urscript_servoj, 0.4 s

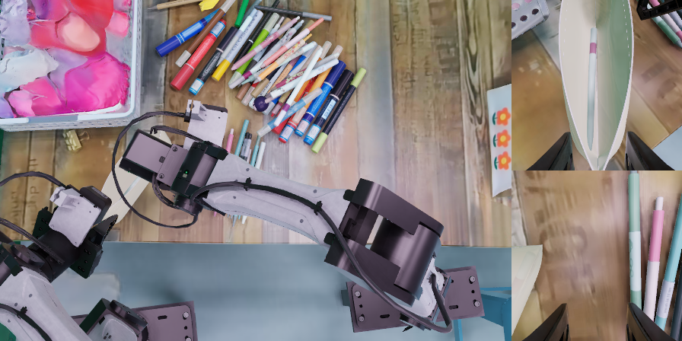R joints 58 111 78 -45 15 72, 249 92 54, 32 5 -94, -25 -96 -13, 38. L joints 45 60 30 -57 46 84, 184 242 86, 53 -48 -70, -66 -75 1, 34. Camera 38 24 1044, 19 -2 -98, -12 -99 0
servoj([1.0123, 1.9319, 1.3624, -0.7813, 0.2535, 1.2615]) # right
rq_move(156) # right
servoj([0.7787, 1.0460, 0.5210, -0.9910, 0.7945, 1.4727]) # left
rq_move(165) # left

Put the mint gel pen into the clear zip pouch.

servoj([1.0059, 1.9164, 1.3245, -0.7523, 0.3271, 1.1803]) # right
rq_move(157) # right
rq_move(195) # left
